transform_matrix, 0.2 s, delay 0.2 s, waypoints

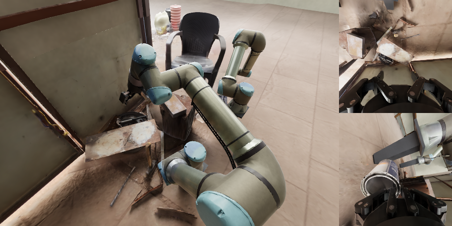R 221 -542 -108, -19 89 -40, 21 44 87, 16. L 370 407 419, 45 3 -89, -2 100 2, 88. Camera -130 691 919, 44 -50 -75, -75 -66 0
right matrix: -0.958 0.211 -0.193 0.221 -0.084 0.439 0.894 -0.542 0.273 0.873 -0.403 -0.108; gripper: 0.016
left matrix: -0.890 -0.021 0.455 0.370 -0.010 1.000 0.027 0.407 -0.455 0.019 -0.890 0.419; gripper: 0.088

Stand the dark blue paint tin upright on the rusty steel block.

right matrix: -0.972 0.219 -0.090 0.242 0.078 0.655 0.751 -0.468 0.224 0.723 -0.654 -0.008; gripper: 0.000
